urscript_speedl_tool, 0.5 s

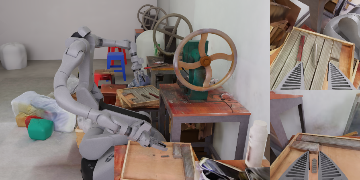R 174 846 1326, 86 50 9, 10 0 -99, 26. L 59 741 2264, 27 90 -33, -77 0 -64, 71. Camera 915, 0 34 94, 100 0 0

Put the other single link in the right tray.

speedl(in_tool([0.126, -0.200, -0.028, 0.08, -0.06, -0.05]), a=5) # right
rq_move(198) # right
speedl(in_tool([0.000, 0.000, 0.000, 0.00, 0.00, 0.00]), a=5) # left
rq_move(103) # left
